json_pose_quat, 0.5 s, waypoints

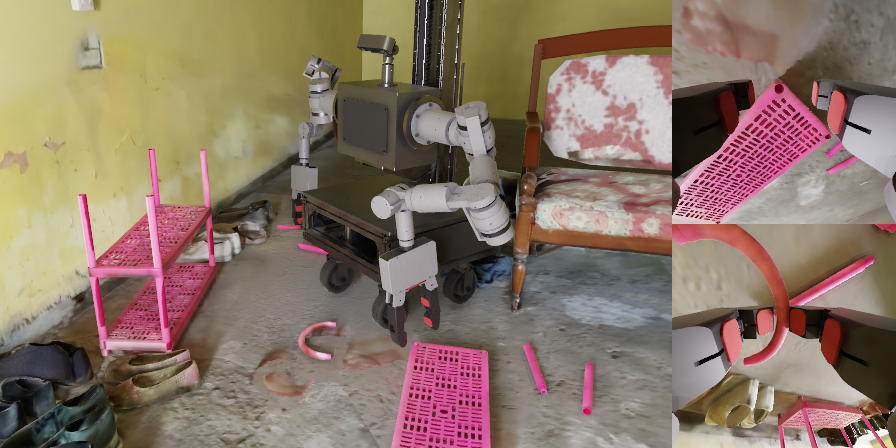R -49 -645 94, 13 16 -98, 6 98 17, 5. L 158 371 116, -15 4 -99, -99 6 15, 106. Camera 1239 1547 1042, -52 -78 -34, -83 56 0
{"right": {"position": [-0.049, -0.645, 0.094], "rotation": [0.063, 0.034, 0.994, 0.082], "gripper": 0.005}, "left": {"position": [0.158, 0.371, 0.116], "rotation": [0.043, 0.682, -0.727, -0.065], "gripper": 0.106}}

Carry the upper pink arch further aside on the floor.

{"right": {"position": [-0.197, -0.716, 0.071], "rotation": [0.001, 0.277, 0.961, 0.008], "gripper": 0.000}, "left": {"position": [0.159, 0.370, 0.116], "rotation": [0.044, 0.681, -0.728, -0.068]}}
